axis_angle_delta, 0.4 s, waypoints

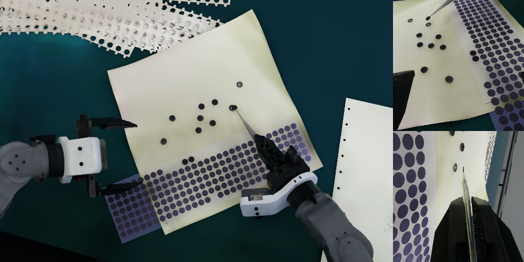R 283 -135 46, 77 51 -39, 33 20 92, 4. L 252 62 86, 15 -88 -45, -99 -11 -11, 81. Camera 142 -25 858, 19 -1 -98, 1 -100 1

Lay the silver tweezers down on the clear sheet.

right position: 0.0 0.2 -0.8; rotation: 0.38 -0.38 0.85 0.3; gripper: 0.0
left position: 0.0 0.0 0.0; rotation: 0.38 0.43 -0.82 0.1; gripper: 8.2
